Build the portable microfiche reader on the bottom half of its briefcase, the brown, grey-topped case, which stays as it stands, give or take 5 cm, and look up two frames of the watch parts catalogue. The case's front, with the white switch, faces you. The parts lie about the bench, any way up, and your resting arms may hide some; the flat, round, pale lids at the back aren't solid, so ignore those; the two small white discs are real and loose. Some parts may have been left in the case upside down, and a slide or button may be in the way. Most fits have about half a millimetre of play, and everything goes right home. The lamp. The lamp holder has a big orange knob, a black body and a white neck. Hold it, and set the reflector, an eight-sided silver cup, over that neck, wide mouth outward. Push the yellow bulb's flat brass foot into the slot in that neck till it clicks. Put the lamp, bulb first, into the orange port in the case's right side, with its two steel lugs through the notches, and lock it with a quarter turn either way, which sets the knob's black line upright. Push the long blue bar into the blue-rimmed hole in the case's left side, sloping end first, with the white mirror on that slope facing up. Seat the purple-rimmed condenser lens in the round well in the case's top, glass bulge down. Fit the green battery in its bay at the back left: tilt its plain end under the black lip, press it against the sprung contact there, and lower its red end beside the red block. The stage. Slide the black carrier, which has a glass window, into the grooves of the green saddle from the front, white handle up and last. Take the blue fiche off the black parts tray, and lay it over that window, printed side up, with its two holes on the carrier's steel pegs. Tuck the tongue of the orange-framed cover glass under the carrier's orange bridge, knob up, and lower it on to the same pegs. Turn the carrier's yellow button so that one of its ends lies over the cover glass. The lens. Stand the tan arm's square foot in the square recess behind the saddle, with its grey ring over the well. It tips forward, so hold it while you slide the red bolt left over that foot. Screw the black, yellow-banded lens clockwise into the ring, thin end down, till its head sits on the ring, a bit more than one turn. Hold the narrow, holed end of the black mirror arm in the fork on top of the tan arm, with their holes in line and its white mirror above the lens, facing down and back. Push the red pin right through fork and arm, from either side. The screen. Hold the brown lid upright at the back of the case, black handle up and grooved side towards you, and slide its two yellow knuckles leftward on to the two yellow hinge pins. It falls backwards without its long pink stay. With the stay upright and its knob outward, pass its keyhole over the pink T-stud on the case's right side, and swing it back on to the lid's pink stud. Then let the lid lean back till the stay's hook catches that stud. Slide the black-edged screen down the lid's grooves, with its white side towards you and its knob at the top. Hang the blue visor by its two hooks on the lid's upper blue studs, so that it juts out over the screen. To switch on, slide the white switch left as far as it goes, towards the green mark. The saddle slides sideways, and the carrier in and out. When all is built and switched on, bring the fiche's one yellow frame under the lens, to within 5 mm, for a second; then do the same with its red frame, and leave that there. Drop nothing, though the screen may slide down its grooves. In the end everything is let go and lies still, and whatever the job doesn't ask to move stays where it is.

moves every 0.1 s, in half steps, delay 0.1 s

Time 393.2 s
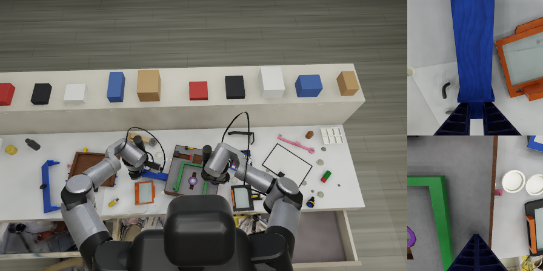C566 R517822336498600501598502482002e572748304 L427834352500600499481499402016e404731302

R504502496 L484502505
R504504498 L482500505
R504504498 L484500503
R504502496 L490502503
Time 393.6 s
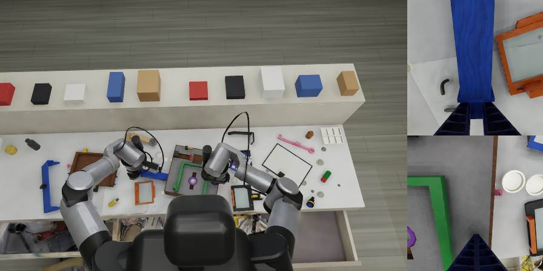C566 R517822336498600501598502482002e572748304 L426834352500600499481499402016e404727303

R504502496 L494502502
R504504498 L494502502e494508494
R504504498 L496502502e494512492
R504504496 L496502502e494512492
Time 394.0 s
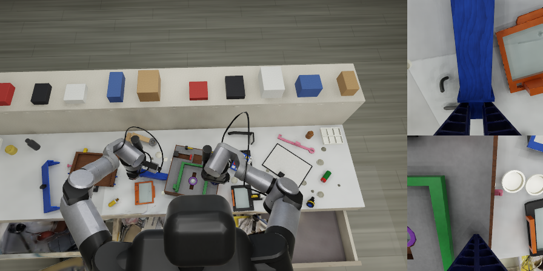C566 R517822336498600501598502482002e572748304 L425834352499600499481499402016e404725304

R504502496 L496502502e494512492
R504502498 Le494512492
R504504498
R504504496
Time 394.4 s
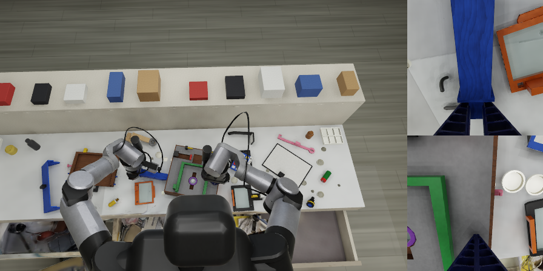C566 R517822336498600501598502482002e572748304 L425834352499600500481500402016e404726303

R504502496
R504502498
R504504498
R504504496
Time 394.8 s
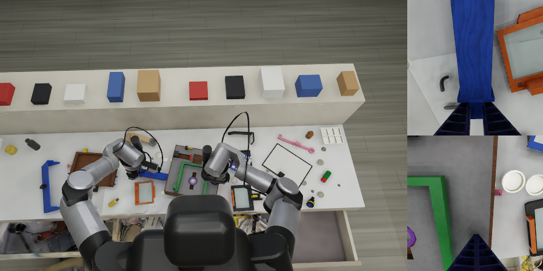C566 R517822336498600501598502482002e572748304 L425834353499600500481500402016e404726303

R504504496
R504502498 L486500503
R504502498 L474500505504498502490
R504504496 L480498503
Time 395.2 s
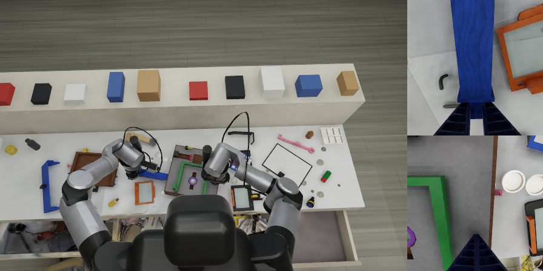C566 R517822336498600501598502482002e572748304 L424834353499600500481500402016e404726303

R504504496 L496500500
R504502498
R504502498
R504504496
R504504496
R504502498
R504502498
R504504496
R504504496 L500486500498500498490
R504502498 L500474500
